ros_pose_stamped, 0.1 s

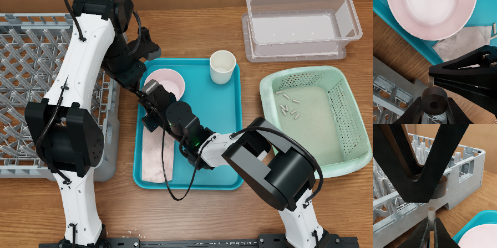R 386 143 113, 70 69 -17, 70 -71 1, 4. L 392 157 158, -13 -11 -99, -70 -70 16, 21. Camera 9 19 868, 36 1 -93, -2 -100 -1
right_pose: {position: {x: 0.3862, y: 0.1429, z: 0.1129}, orientation: {x: -0.708, y: -0.293, z: -0.596, w: 0.243}}
right_gripper: {position: 0.0045}
left_pose: {position: {x: 0.3919, y: 0.1574, z: 0.1581}, orientation: {x: 0.921, y: -0.381, z: -0.038, w: 0.074}}
left_gripper: {position: 0.0209}

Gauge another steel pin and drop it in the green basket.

right_pose: {position: {x: 0.3862, y: 0.1399, z: 0.1208}, orientation: {x: -0.700, y: -0.306, z: -0.603, w: 0.231}}
right_gripper: {position: 0.0000}
left_pose: {position: {x: 0.3919, y: 0.1574, z: 0.1582}, orientation: {x: 0.921, y: -0.381, z: -0.038, w: 0.074}}
left_gripper: {position: 0.0000}
